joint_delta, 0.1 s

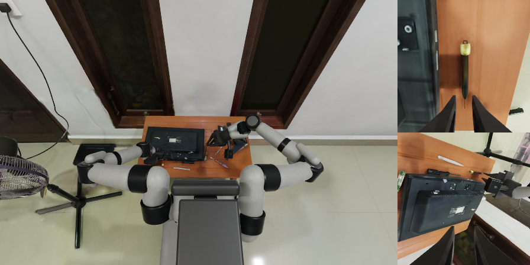R joints -44 60 -46 -117 -55 -59 -18, 357 -38 237, -4 69 -72, -31 68 67, 21. L joints -52 66 -80 -107 -3 31 -46, 351 275 43, 1 0 -100, -100 1 -1, 17. Camera -192 20 1191, 54 0 -84, 1 -100 1

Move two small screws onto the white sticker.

R500500500500500500500501 L450586497475509434461501
